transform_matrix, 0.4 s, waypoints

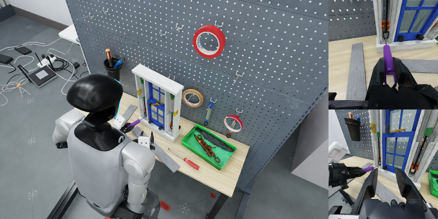R 237 8 124, 88 47 0, 47 -88 0, 38. L 267 133 62, 90 -20 -39, -22 -98 0, 19. Camera -223 -360 1014, 55 32 -77, 51 -86 0
right matrix: 0.002 0.467 0.884 0.237 0.002 -0.884 0.467 0.008 1.000 0.001 -0.002 0.124; gripper: 0.038
left matrix: 0.379 -0.221 0.899 0.267 -0.086 -0.975 -0.203 0.133 0.921 0.000 -0.389 0.062; gripper: 0.019

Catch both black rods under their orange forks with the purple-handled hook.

right gripper: 0.039
left matrix: 0.380 -0.217 0.899 0.285 -0.085 -0.976 -0.200 0.133 0.921 -0.001 -0.389 0.059; gripper: 0.000
